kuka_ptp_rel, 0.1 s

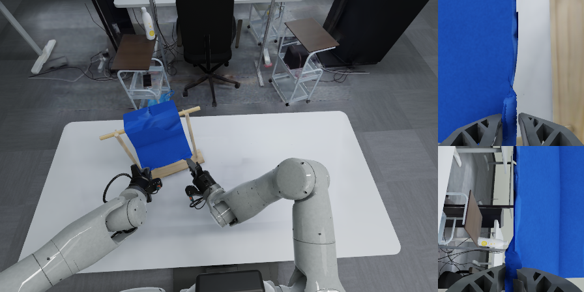R joints -161 86 128 -114 63 33 -71, 474 113 240, 83 55 -6, 6 2 100, 9. L joints 93 26 -83 -138 -49 39 5, 429 267 250, 76 -2 -65, -64 -21 -74, 9. Camera 102 16 1033, 47 -3 -88, -6 -100 0

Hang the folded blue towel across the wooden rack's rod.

R: PTP_REL {A1 -0.11, A2 0.08, A3 -0.07, A4 0.28, A5 -0.07, A6 -0.20, A7 0.09}
R: GRIP(0.0)
L: PTP_REL {A1 0.34, A2 -0.31, A3 0.32, A4 -0.13, A5 0.58, A6 0.04, A7 0.98}
L: GRIP(0.0)
